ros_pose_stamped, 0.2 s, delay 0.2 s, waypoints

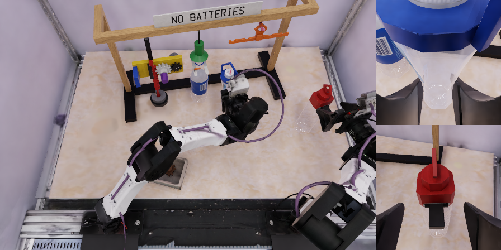R 308 -404 226, 95 29 -6, 29 -96 -1, 77. L 417 -94 163, 97 23 -13, 24 -97 8, 33. Camera -157 16 960, 49 4 -87, 1 -100 -4
right_pose: {position: {x: 0.3083, y: -0.4042, z: 0.2256}, orientation: {x: -0.722, y: -0.103, z: -0.676, w: 0.105}}
right_gripper: {position: 0.0775}
left_pose: {position: {x: 0.4166, y: -0.0940, z: 0.1633}, orientation: {x: -0.741, y: -0.118, z: -0.659, w: 0.050}}
left_gripper: {position: 0.0334}

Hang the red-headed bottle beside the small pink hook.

right_pose: {position: {x: 0.3099, y: -0.4057, z: 0.2308}, orientation: {x: -0.718, y: -0.106, z: -0.680, w: 0.101}}
right_gripper: {position: 0.0777}
left_pose: {position: {x: 0.4114, y: -0.0919, z: 0.1591}, orientation: {x: -0.742, y: -0.114, z: -0.658, w: 0.063}}
left_gripper: {position: 0.0000}
